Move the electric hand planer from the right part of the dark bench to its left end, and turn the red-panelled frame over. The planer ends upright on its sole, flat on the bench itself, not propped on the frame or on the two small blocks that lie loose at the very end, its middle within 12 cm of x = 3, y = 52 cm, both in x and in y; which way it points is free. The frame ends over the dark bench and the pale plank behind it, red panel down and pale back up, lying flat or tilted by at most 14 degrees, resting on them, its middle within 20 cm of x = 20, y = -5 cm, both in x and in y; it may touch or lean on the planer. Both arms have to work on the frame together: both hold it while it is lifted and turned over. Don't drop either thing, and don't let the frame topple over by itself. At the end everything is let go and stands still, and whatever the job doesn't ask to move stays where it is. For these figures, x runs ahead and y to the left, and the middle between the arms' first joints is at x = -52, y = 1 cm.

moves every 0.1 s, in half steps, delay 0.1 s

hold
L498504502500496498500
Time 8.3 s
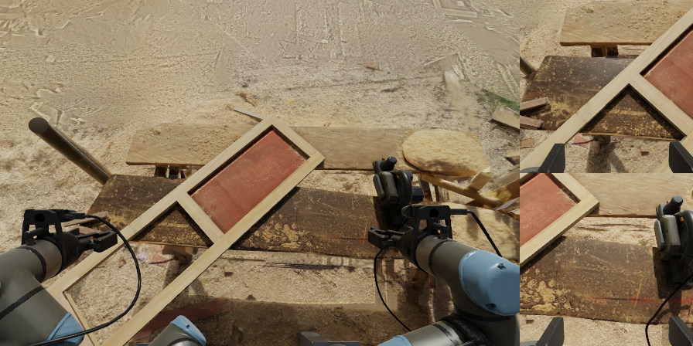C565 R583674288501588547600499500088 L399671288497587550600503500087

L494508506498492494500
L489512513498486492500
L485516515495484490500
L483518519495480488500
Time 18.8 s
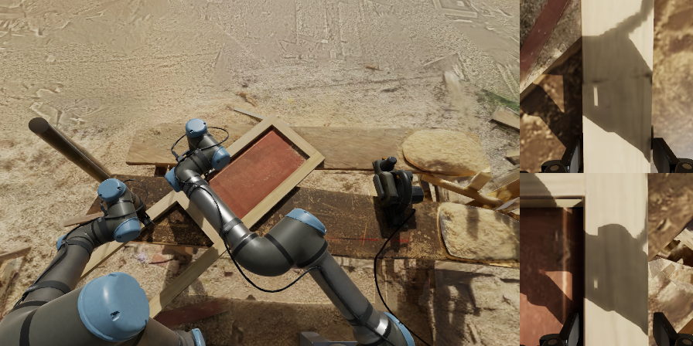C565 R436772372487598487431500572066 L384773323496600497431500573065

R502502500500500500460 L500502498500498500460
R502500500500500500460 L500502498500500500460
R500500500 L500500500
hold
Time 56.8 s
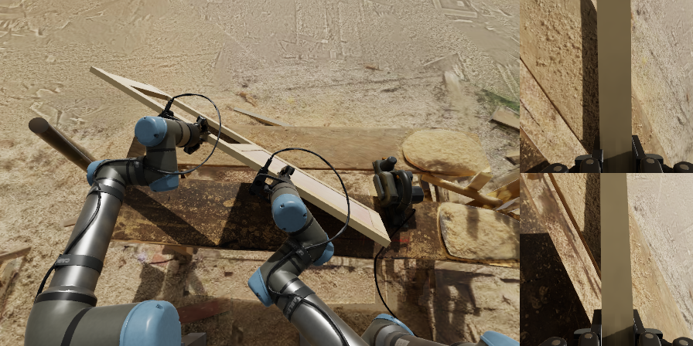C565 R515707340497576565546443568025 L453707382525582551546443568025

R485516477510500495490 L487516479510500493490
R485516477510500495490 L487516479510500493490
R485516477510500495490 L487516481510500493490
R485516479510498493490 L487516479510500493490
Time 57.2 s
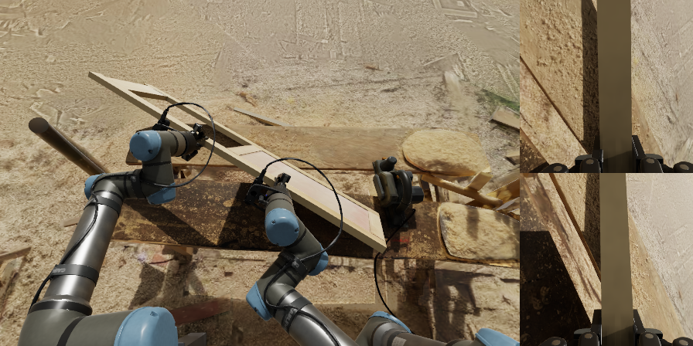C565 R513710336500572569544438565025 L450710379528578556544438565025

R485516479510498493490 L487516481510500493490
R489510483506500496490 L489510485508500496490
R489512483508500496490 L491512484508500494490
R489514485508500496490 L491514484510500493490
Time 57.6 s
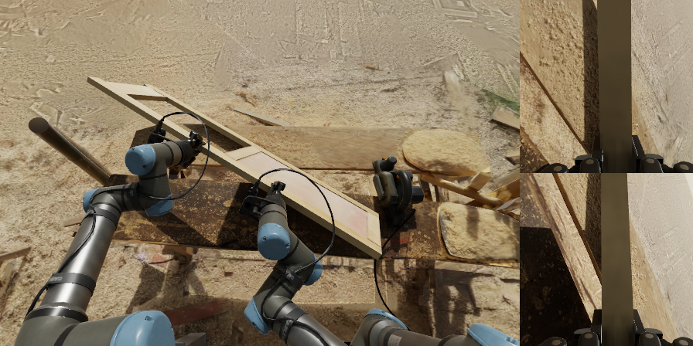C565 R511713333502568573541433562025 L448713375531574560541433562025

R487520481510500495490 L489520481510500493490
R487520483510500495490 L487520483510500493490
R485522481510500493490 L487520481510500493490
R487522481510500493490 L487520481510500493490
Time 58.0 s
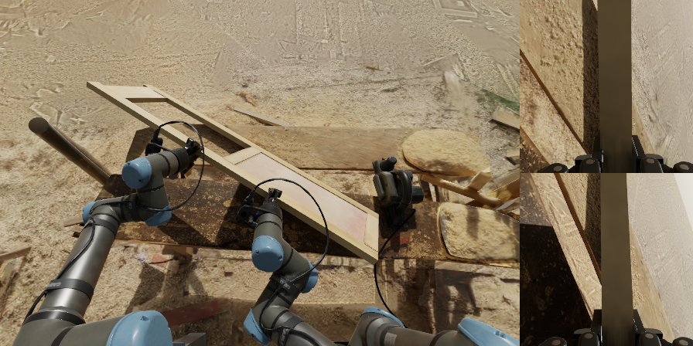C565 R509717329505564577539428558025 L446717372533569564539428557025

R487522481510500493490 L487520481510500493490
R489516485508500496490 L491514486508500494490
R489518487508500496490 L491516486508500494490
R489520487508500496490 L491518486508500494490
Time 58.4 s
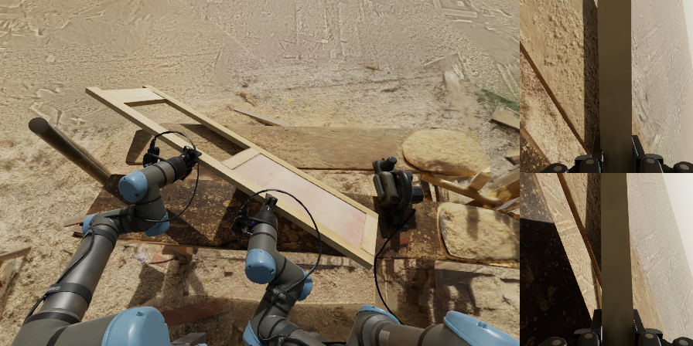C565 R506720326507559580536423553025 L444720369536564568536423553025

R489526485508500494490 L489524483510502493490
R489526485508500494490 L489524485510502493490
R489526483510500493490 L491524484510500493490
R489526483510500493490 L491524484510500493490
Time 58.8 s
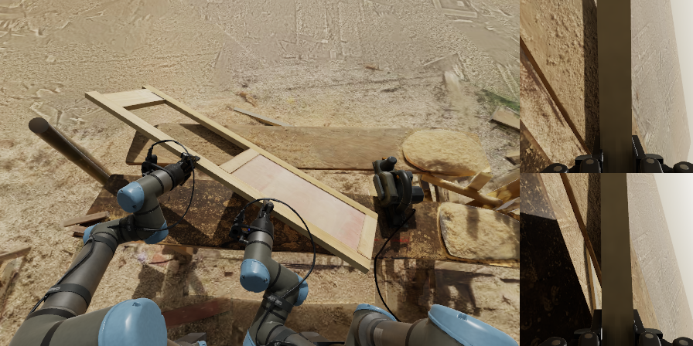C565 R505724324509554583533419549025 L442724366538559571533419549025

R489526483510500493490 L491524484510500493490
R491522486506500496490 L491518488508500496490
R491522488506500496490 L493520488508500494490
R491524488508500494490 L493522488508500494490
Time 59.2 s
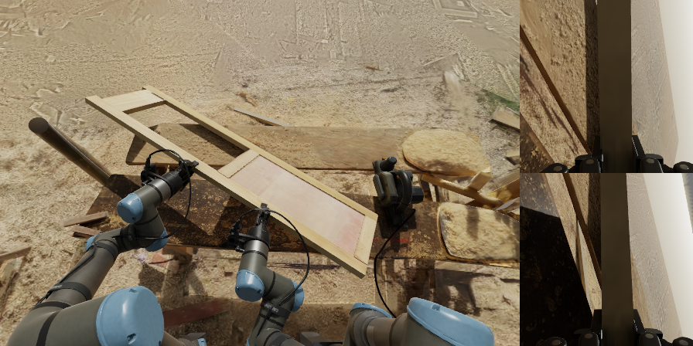C565 R503729321511549586530416544025 L440729364540554574530416545025

R489530487510500493490 L491526486510500493490
R491528486510500493490 L491526486510500493490
R491530484508500494490 L491526486510502493490
R491530484508500494490 L493526486510502493490
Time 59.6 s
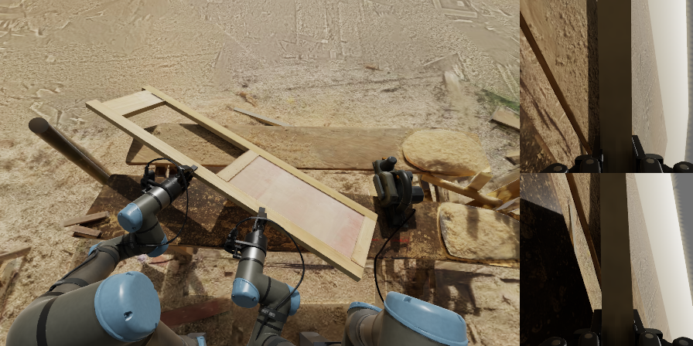C565 R501733319513544589527412539025 L439733361542548577527412540025

R491530484510500493490 L491526486510500493490
R493524490508500494490 L493520490508500494490
R493524490508500494490 L493520490508500494490
R493526490508500494490 L496522492508500494490
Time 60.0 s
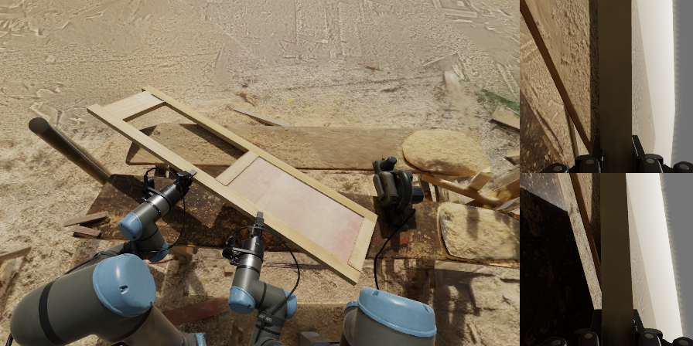C565 R500738317514538591524409534025 L437738359544542579523409535025

R493530488508498494490 L493528488510500493490
R493530488508498494490 L493526490510500493490
R493530488508500494490 L493528488510500493490
R493530488510500493490 L493528490510500493490
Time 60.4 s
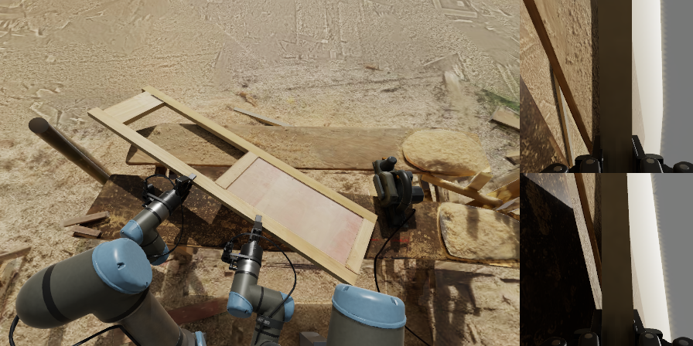C565 R498743315515533593520407530025 L436743357545536582520407530025

R493532490510500491490 L493528488510500493490
R496524492508500494490 L496520492508502496490
R496524492 L496522492506500498490
R496526492 L498524494
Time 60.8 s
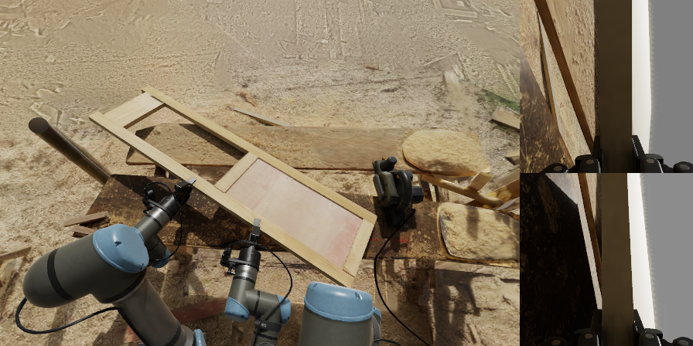C565 R497748313517527595517404525025 L435748356546530583517405525025

R494534492502500498490 L496530492504500498490
R496534492 L496530492
R496524496 L498520494
R498524498492500504521 L500520498492500504521
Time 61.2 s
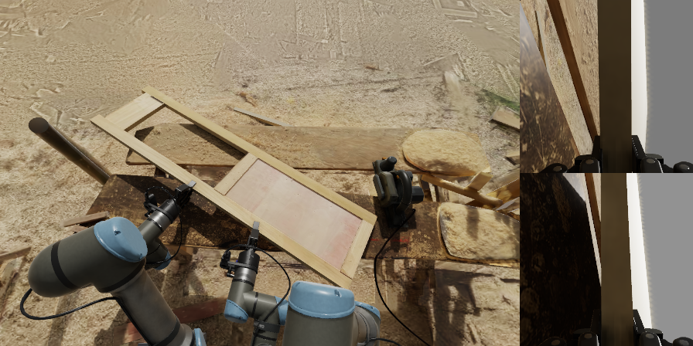C565 R497753312517526595516404523025 L434753354547528584516404523025

R500528500483500511521 L500526502485500511520
R502530500483500511520 L502526502483500511520
R504528504479500513528 L504522504483500513530
R504528508475500515516 L504524504483500513517
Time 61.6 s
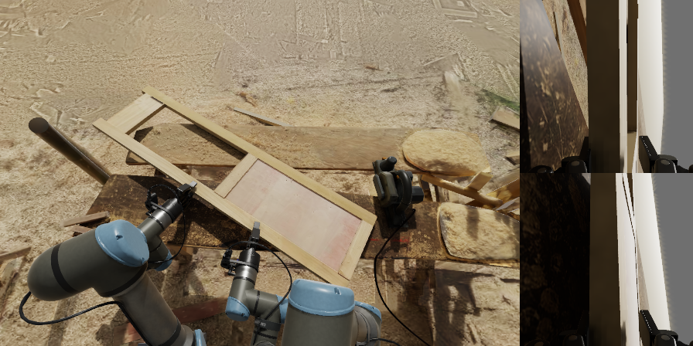C565 R497758312515535593521407531045 L434758355545538581521407532044

R504524508477500515513 L504518504487502511514
R500516502486500509507 L500512502492502506507
R498510498494500504505 L498510500496500504505
R493508490498500502505 L493508490498500502505
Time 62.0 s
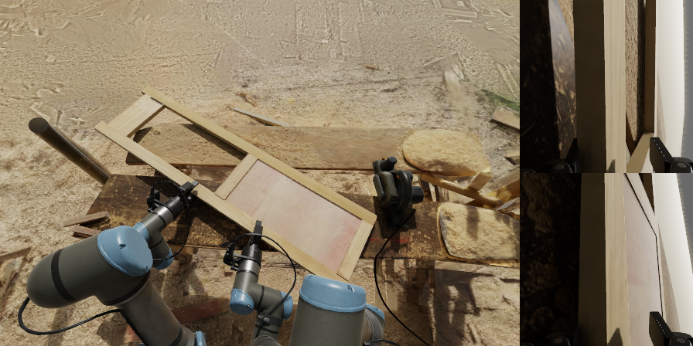C565 R497762313512547588528414542062 L435762355543547577526412539062

R487506483 L489504483
R483502475 L483502475
R483500473 L483498475
R487498479 L485496481
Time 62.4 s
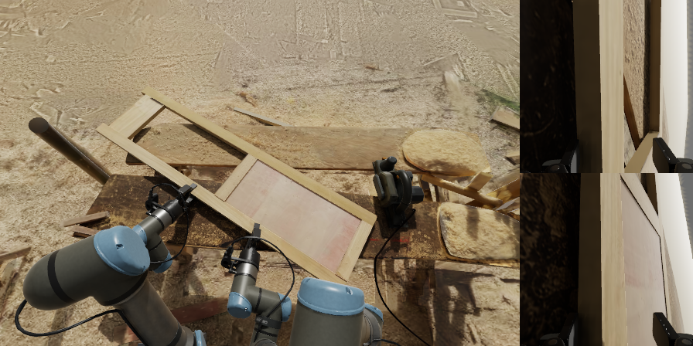C565 R495763310512547587529414542065 L433763352543548577527412540065

R487496479496500502500 L487496483496500502500
R487498477490500505500 L487496481492500506500
R485498477490500507500 L487496481490500507500
R487490481481500513500 L487488483483500513500
